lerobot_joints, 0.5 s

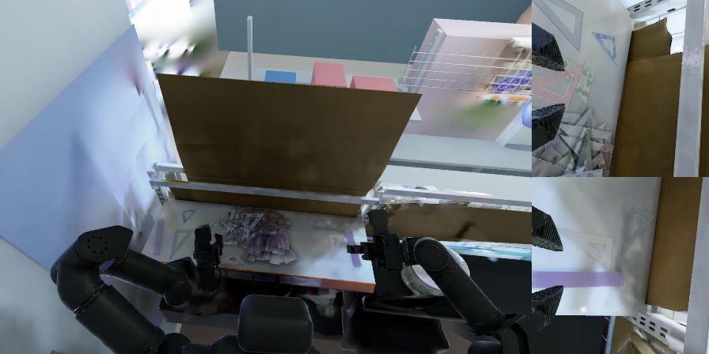R joints -98 -82 78 -118 -147 59 -59, 437 -302 104, 49 9 -86, 17 -98 0, 42. L joints -149 46 -173 -156 121 -44 69, 437 253 72, 79 22 -57, 26 -97 -1, 41. Camera -62 17 1029, 65 4 -76, 10 -100 3
{"right_j1.pos": -97.6, "right_j2.pos": -82.3, "right_j3.pos": 78.1, "right_j4.pos": -117.6, "right_j5.pos": -147.3, "right_j6.pos": 59.2, "right_j7.pos": -59.0, "right_grip.pos": 45, "left_j1.pos": -149.4, "left_j2.pos": 45.6, "left_j3.pos": -172.9, "left_j4.pos": -155.5, "left_j5.pos": 121.4, "left_j6.pos": -44.2, "left_j7.pos": 69.4, "left_grip.pos": 43}

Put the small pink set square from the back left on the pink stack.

{"right_j1.pos": -97.6, "right_j2.pos": -82.3, "right_j3.pos": 78.1, "right_j4.pos": -117.6, "right_j5.pos": -147.3, "right_j6.pos": 59.2, "right_j7.pos": -59.0, "right_grip.pos": 45, "left_j1.pos": -129.5, "left_j2.pos": 43.2, "left_j3.pos": -163.8, "left_j4.pos": -159.8, "left_j5.pos": 97.3, "left_j6.pos": -44.1, "left_j7.pos": 83.1, "left_grip.pos": 31}
